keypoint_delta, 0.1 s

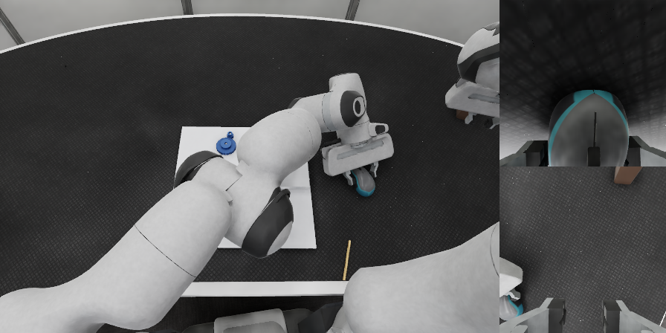R 541 586 474, 0 100 0, 96 0 -28, 28. L 318 785 434, 25 68 -69, 94 0 34, 51. Camera 809, 0 86 51, 100 0 0

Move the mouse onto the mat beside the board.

R500500500495500501504500498 L501500499488500495512500504
